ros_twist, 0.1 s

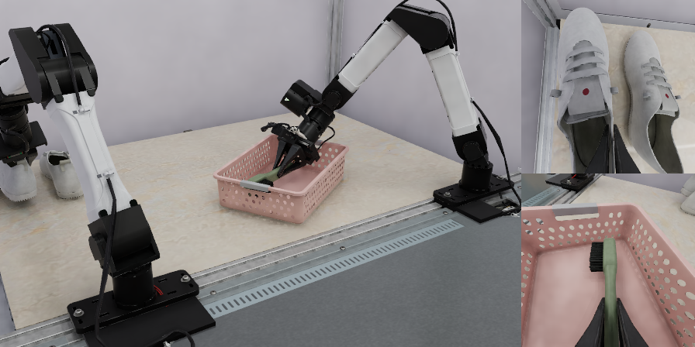R 258 -35 49, -17 79 -59, 95 29 12, 14. L 524 470 84, 52 -12 -84, 2 -99 14, 6. Camera -721 591 555, 79 -46 -40, -51 -86 0

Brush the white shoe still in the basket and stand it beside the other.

right_twist: {linear: {x: 0.002, y: 0.002, z: -0.005}, angular: {x: 0.00, y: 0.00, z: 0.00}}
right_gripper: {position: 0.000}
left_twist: {linear: {x: -0.001, y: -0.003, z: -0.012}, angular: {x: -0.02, y: 0.01, z: 0.02}}
left_gripper: {position: 0.000}
